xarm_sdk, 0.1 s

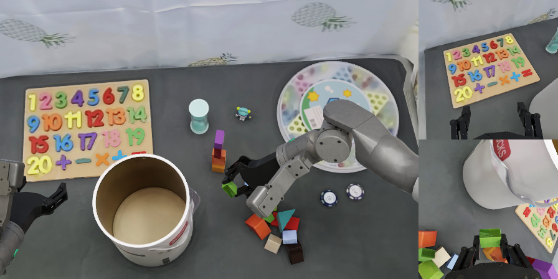R 443 -38 136, -5 68 -73, 62 60 51, 29. L 463 329 195, 77 -21 -61, -26 -96 0, 72. Camera 135 41 1149, 38 -4 -92, -10 -100 0
right.set_servo_cartesian([443.4, -38.1, 135.9, 144.9, -26.7, 151.6])
right.set_gripper_position(340)
left.set_servo_cartesian([463.4, 329.0, 195.4, 179.6, -52.8, -14.9])
left.set_gripper_position(850)

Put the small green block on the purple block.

right.set_servo_cartesian([453.1, -41.0, 151.6, 144.3, -36.8, 141.9])
right.set_gripper_position(184)
